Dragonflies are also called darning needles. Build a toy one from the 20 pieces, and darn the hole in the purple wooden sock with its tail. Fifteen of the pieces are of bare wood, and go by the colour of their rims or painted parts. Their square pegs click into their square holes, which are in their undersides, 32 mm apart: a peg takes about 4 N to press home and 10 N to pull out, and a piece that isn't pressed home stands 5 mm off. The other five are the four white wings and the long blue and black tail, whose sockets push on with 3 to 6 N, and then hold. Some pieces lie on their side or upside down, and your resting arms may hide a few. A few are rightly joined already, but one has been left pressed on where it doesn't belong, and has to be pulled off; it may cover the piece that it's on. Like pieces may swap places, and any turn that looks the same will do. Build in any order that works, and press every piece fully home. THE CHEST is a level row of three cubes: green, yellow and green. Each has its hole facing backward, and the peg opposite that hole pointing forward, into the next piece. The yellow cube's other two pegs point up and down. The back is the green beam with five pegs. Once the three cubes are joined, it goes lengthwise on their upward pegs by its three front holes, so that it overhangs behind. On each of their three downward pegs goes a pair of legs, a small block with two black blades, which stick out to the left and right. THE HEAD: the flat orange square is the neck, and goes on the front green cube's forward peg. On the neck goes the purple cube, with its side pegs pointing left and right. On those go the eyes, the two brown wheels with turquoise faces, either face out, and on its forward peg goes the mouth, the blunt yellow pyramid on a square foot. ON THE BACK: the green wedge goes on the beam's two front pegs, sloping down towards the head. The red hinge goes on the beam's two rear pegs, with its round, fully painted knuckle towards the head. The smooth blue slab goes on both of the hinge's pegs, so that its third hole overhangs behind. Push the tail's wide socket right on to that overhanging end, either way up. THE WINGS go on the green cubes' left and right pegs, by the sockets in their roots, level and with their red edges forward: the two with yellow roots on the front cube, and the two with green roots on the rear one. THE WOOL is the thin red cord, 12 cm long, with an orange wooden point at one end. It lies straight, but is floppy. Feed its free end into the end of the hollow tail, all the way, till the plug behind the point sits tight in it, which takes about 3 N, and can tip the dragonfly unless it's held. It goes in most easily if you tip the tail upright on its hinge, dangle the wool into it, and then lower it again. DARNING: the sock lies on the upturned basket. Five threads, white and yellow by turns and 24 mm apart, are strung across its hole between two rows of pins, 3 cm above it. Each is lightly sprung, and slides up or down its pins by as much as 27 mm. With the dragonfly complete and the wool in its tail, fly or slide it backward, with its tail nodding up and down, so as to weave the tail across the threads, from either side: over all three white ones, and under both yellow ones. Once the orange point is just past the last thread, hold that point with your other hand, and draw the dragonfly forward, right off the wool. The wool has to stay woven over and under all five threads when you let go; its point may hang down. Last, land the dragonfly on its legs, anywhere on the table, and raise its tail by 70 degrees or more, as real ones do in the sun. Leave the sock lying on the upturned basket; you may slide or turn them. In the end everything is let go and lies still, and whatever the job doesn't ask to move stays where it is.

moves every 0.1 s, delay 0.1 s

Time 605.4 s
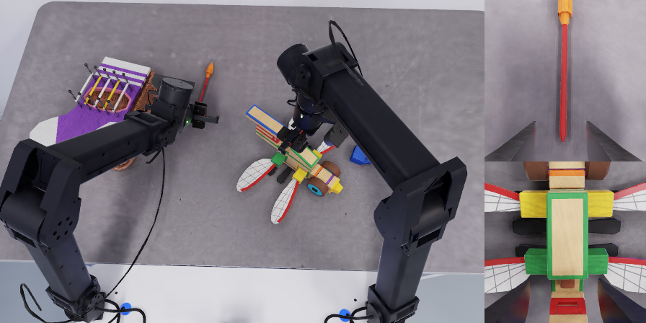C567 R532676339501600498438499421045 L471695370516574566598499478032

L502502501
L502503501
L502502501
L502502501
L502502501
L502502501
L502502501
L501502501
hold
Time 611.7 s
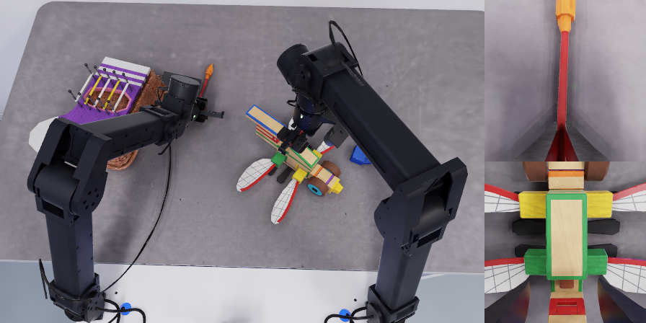C567 R532676338501600498438499421045 L473706379516574565597499478005

L497497485
L496497478
L495497476
L496497478
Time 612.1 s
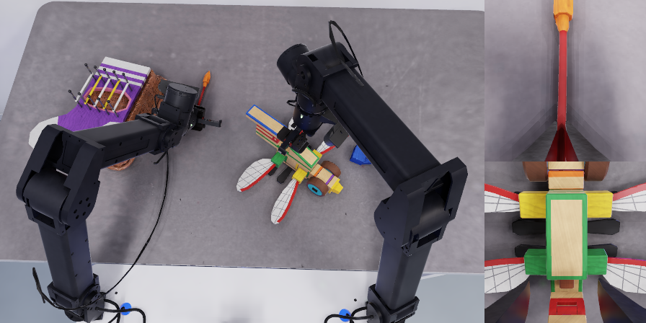C567 R532676338501600498438499421045 L471706370517575564597498477005

L497496489
L498496492
L497496492
L497496492
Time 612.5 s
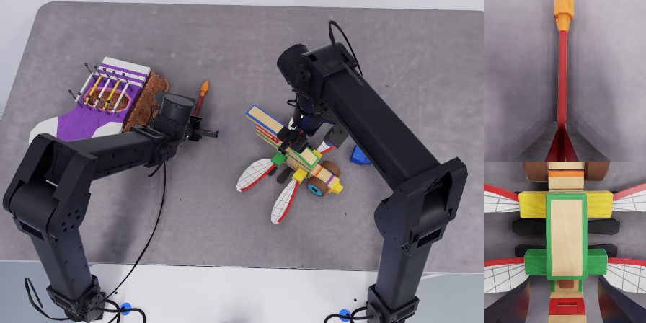C567 R532676338501600498438499421045 L470706364517575564597498477005

L497496494
L498496495
L499496495
L499496496
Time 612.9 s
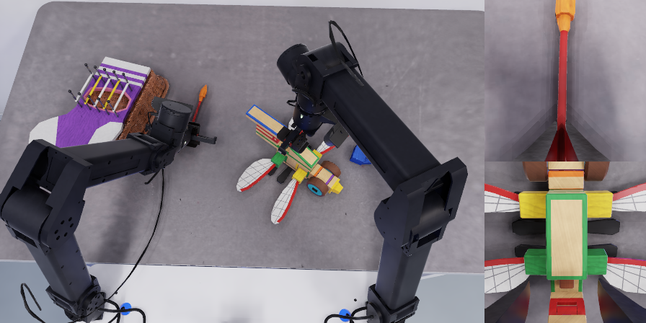C567 R532676338501600498438499421045 L469706361517575564597498477005

L498496496
L498496498
L499496501
L500496503
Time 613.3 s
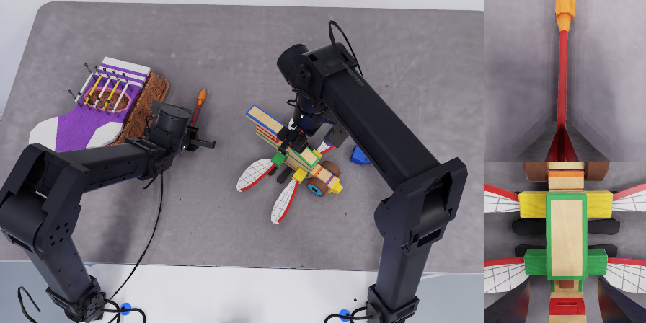C567 R532676338501600498438499421045 L469706359517575564597498477005

L500496503
L500496503
L500496503
L500496503
L500496503
L500496503
L500497502
L500498501
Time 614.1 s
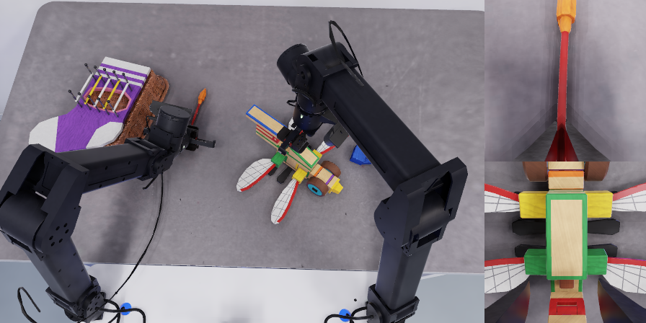C567 R532676338501600498438499421045 L469705360517574565597498477005

hold
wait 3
R508502499500499500500 L500499501500500499524
R517504499500498501500 L500500500500500499524
R532507499500497501500 L499496496500500500517
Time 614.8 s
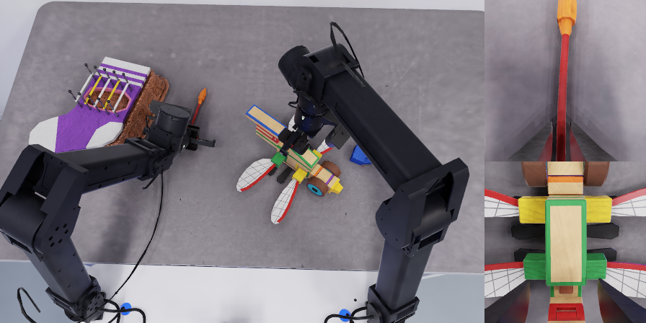C567 R535677337501600497439498421045 L469705360517574565597498478025

R541509499501495501500 L498492493
R551511498502493501500 L498489489
R557513498502491502500 L497489486
R561514498502491502500 L496491487
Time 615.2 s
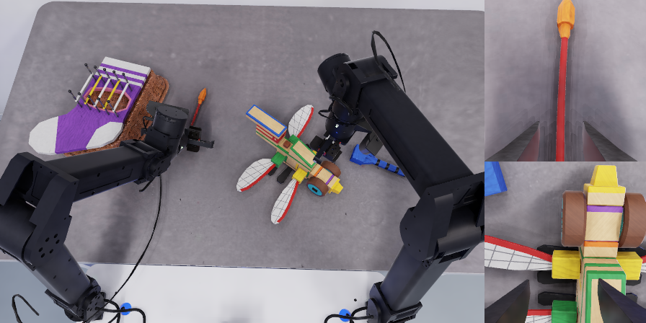C567 R554681335500600497443498418045 L468700356517573566597498477027

R561514498502490502500 L496493489
R560513498503489501500 L501496501496500501500
R561513498503489501500 L506497513495500501500
R554512499503490501500 L512496529491500502515
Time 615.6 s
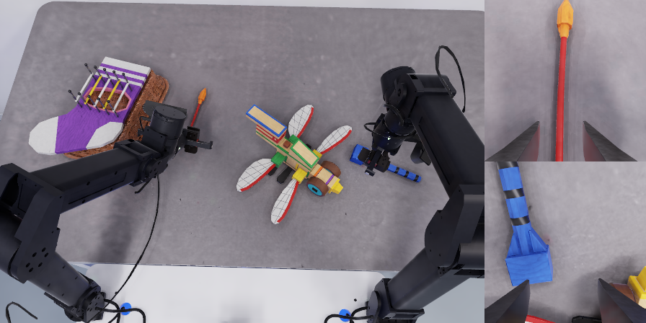C567 R578687332498600498451497413045 L469696358517574565597498478027

R547511499502491501500 L514497537487501504515
R535509500502493500500 L515495545481501505508
R529508500501494500500 L513496549476501507500
R520505501501495500500 L505501535474501507500
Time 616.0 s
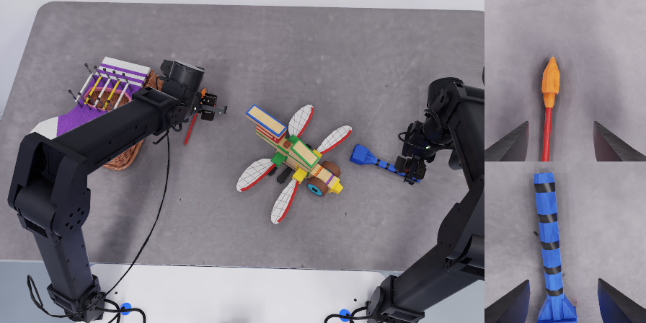C567 R593690330497600499457498410045 L477690379513584552598498478041

R514504502501497500500 L497508516473501506500
R507501503 L492511499476501505500
R504501503 L490512490479501504500
R503500503 L491511488485501503500
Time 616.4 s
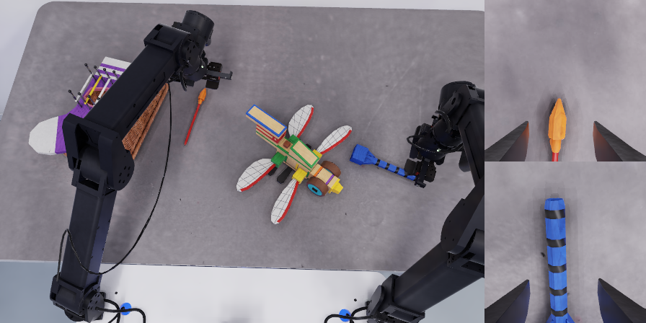C567 R596691330497600498459497409045 L476690386507595530598499479041

R503500503 L493511487488501502500
R502500503 L496508491493501501500
R502500503 L497507494495501501500
R502500503 L499506496497501501500
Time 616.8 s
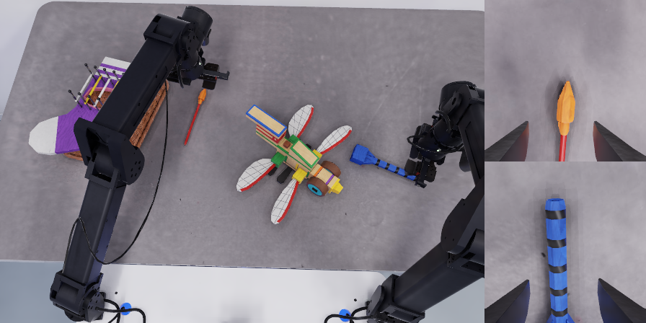C567 R596691330497600498459497409045 L474692384506597523598499479041

R502500503 L499505497
R502500503 L499506496
R502500503 L500506497
R502501502 L500505497
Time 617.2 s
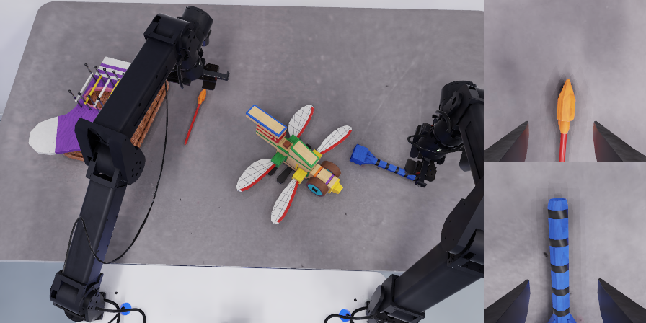C567 R597691331497600499459498409045 L474692384506597522598499479041

L500504498
L500504498
L500504497
L500504497
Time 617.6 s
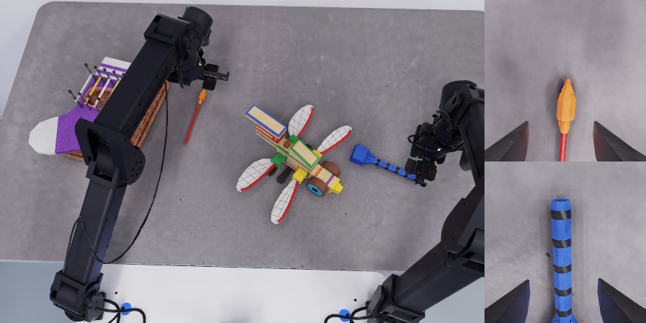C567 R597691331497600499459498409045 L474692383505597522598499479041

L500504498
L500502498
L500503498
L500503498
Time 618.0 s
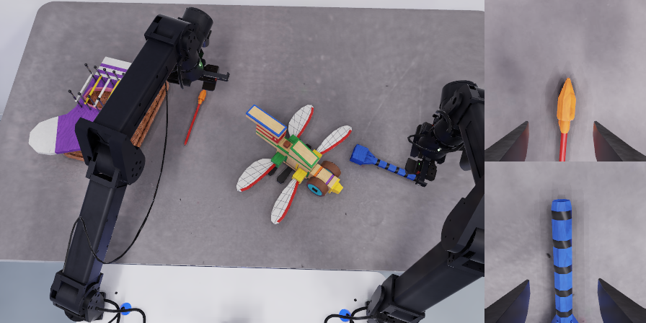C567 R597691331497600500459498409045 L474692383505597522598499479041

L500502498
L500503498
L500503498
L500503498
L500503497
L500504497
L500503497
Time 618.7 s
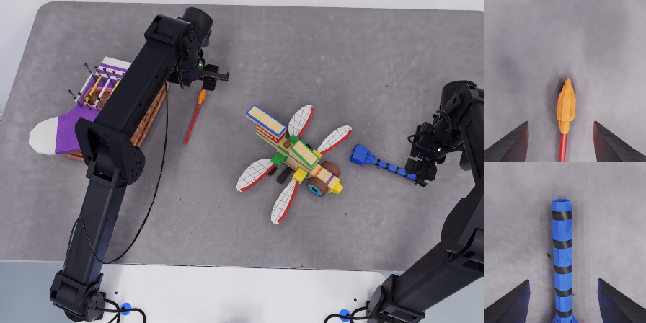C567 R597691331497600500459498409045 L474693383505597522598499479041

L500502498
L500502498
L500502498
R499503500 L500502498
R498506501 L500502498
R496512502501499501500 L500502498
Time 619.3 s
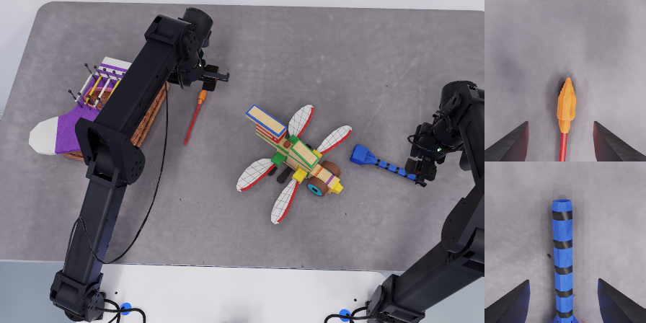C567 R597692331497600500460499409045 L474693383505597522598499479041

R494516503 L500502498
R495515503 L500502498
R496512502 L500502498
R497514502 L500502498
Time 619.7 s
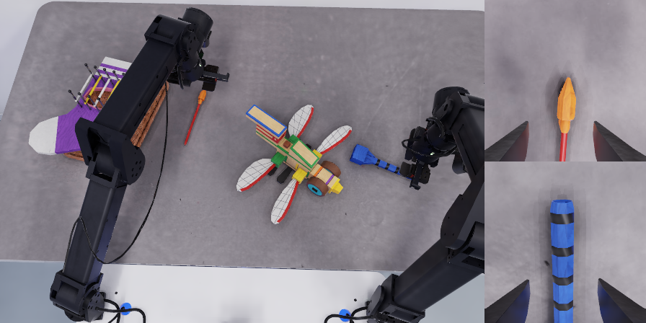C567 R596698331497600500461499408045 L474693383505597522598499479041

R497519501 L500502498
R497518502 L500502499
R497514502 L500502498
R497507502 L499503498
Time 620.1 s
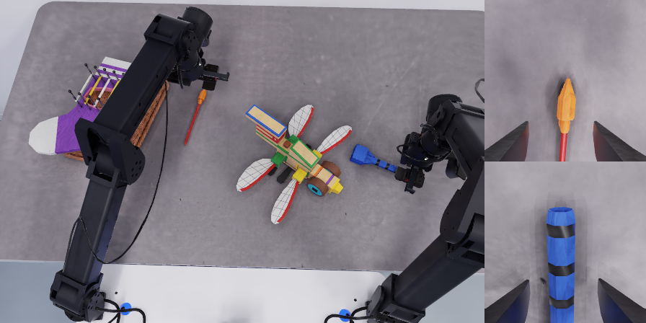C567 R596704331497600500461499408045 L474692383506597522598499479041

R497503501 L499504498
R497500501500500502460 L500503498
R497500500500500502460 L499504498
R498500500500500501470 L499505498
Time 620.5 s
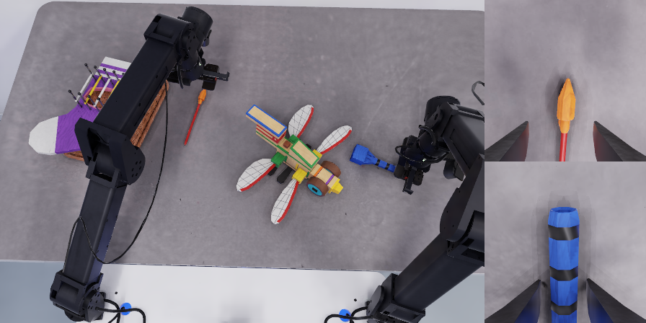C567 R595704332496600501461499408015 L474692383506597522598499479041

R499500500500500500485 L500504498
R499500500500500500485 L500504498
R499499500500500500485 L500504498
R498497500 L499505498
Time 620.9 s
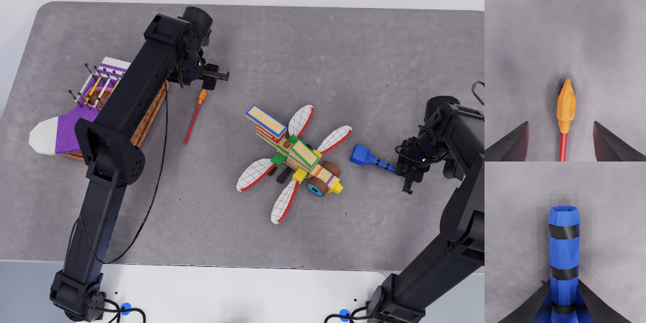C567 R595704332496600501461499408016 L474692384506597522598499479041

R498496499 L499505498
R499489499 L500504498
R499483500 L499504498
R499478500 L499505498
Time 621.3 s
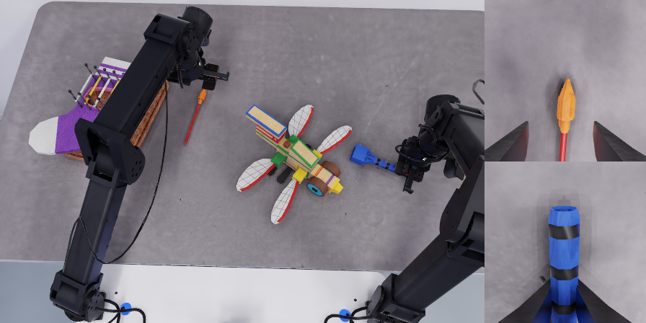C567 R595701332496600501461499408016 L474692384506597522598499479041

R499477498 L499505497
R499484498 L499505497
R499493498 L500503499
R499498498
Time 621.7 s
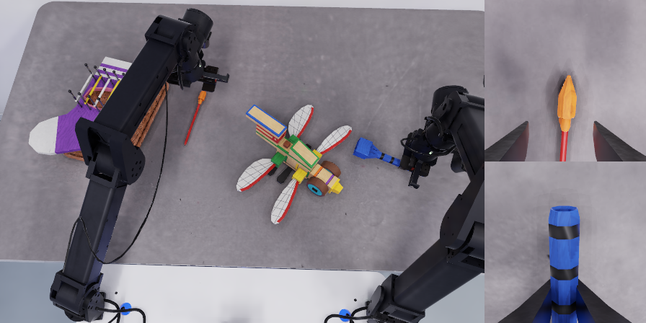C567 R595696332496600501461499408016 L474692383505597522598499479041

R500498499 L500502499
R500498499 L499507496
R500498499 L499507497
R500498499 L499504499
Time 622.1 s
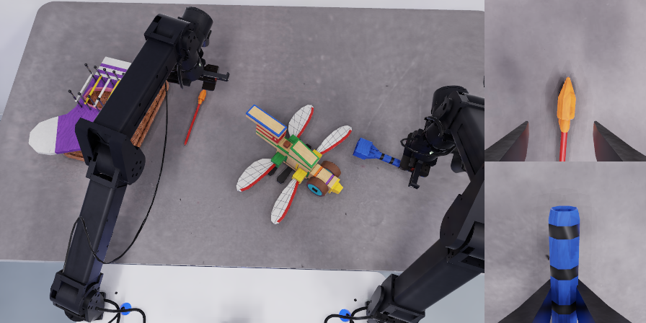C567 R595696332496600501461499408016 L474693383505598521598499479041

R500498499 L500500500
hold
L500502499
L499503499
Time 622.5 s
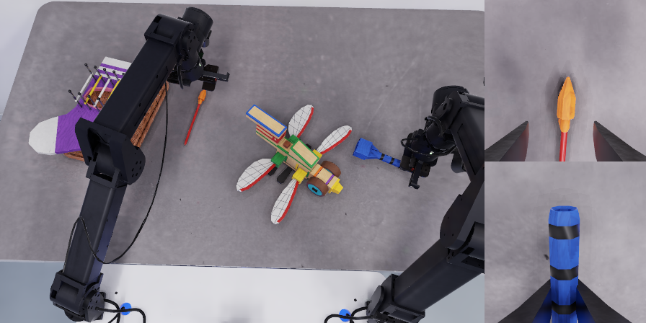C567 R595696332496600500461499408016 L474692383505597522598499479041

L500503499
hold
hold
L500506499499501499500
L501510498499502499500
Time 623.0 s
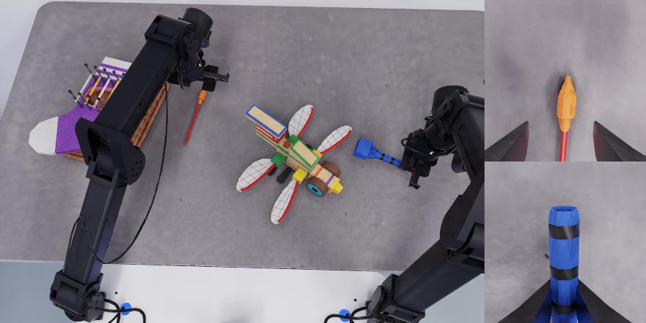C567 R595696332496600500461499408016 L474695382505598520598499478041

L502514498500504498500
L503515499502506498500
L503512502502504498500
L503509505502502499500
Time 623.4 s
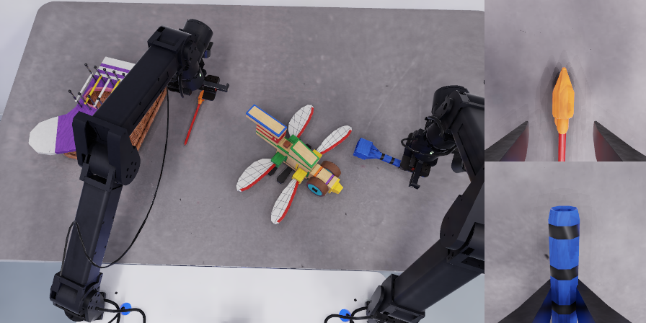C567 R595696332496600500461499408016 L475701381507598519596498473041

L502511506
L501518505
L501520504
L501517504
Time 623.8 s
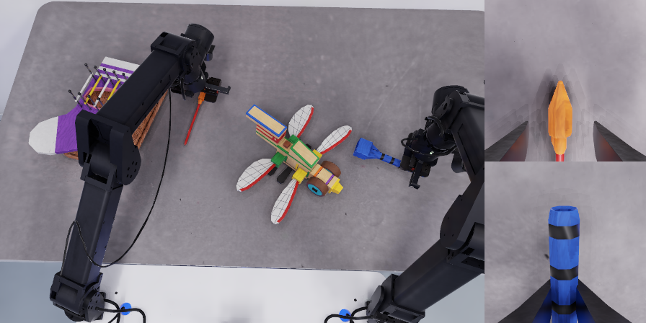C567 R595696332496600500461499408016 L476706383508598520596498473041

L500509503
L500504502
L499504501500500500460
L499504500499500500460
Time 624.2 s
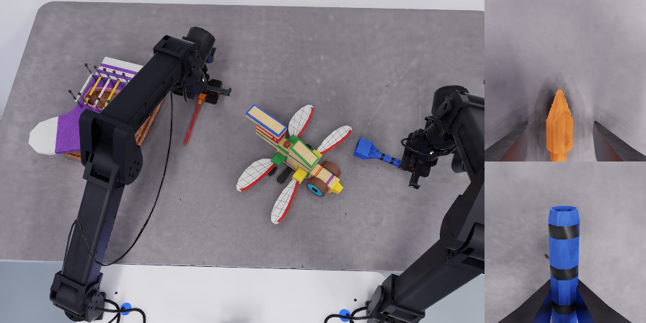C567 R595696332496600500461499408016 L475707384508597521596498473021

L500504499499500499473
L501504498498501499486
L501504498498501499486
L501504497499500500486
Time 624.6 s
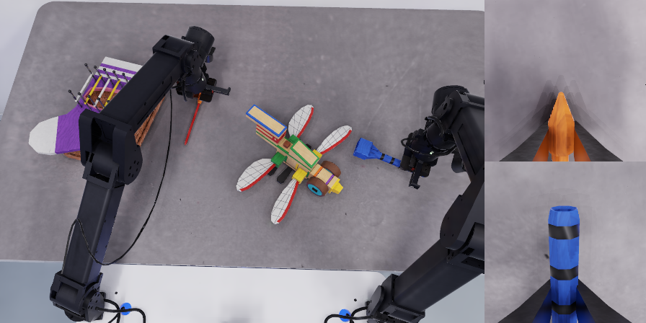C567 R595696332496600500461499408016 L475707384508597521596498473015

L501502497
L500500498
L500494497
L501487498
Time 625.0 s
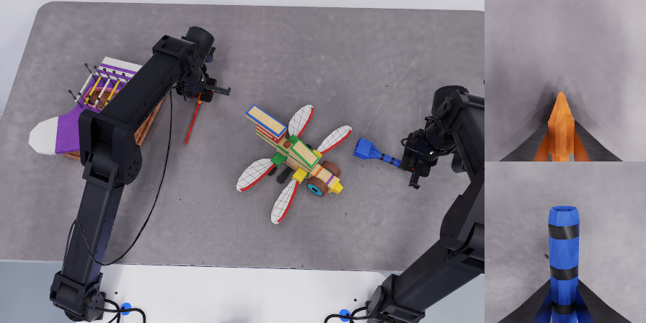C567 R595696332496600500461499408016 L475706384508597521596498473015

L501482498
L500481498
L499491496
L499500496
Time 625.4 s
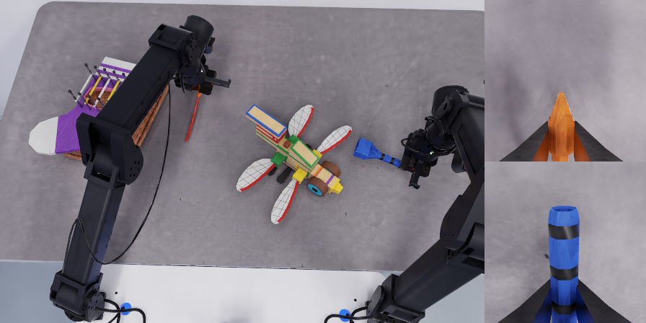C567 R595696332496600500461499408016 L476698385509597522596498473015

L499504497
L500503498
L500502499
L500502499
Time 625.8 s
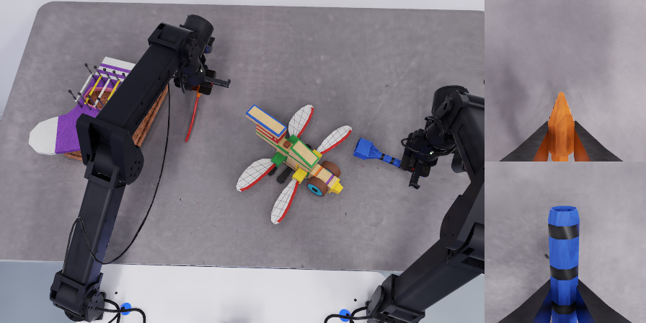C567 R595696332496600500461499408016 L476698384508597521596498473015

L500502498
L500503498
L500502499
hold
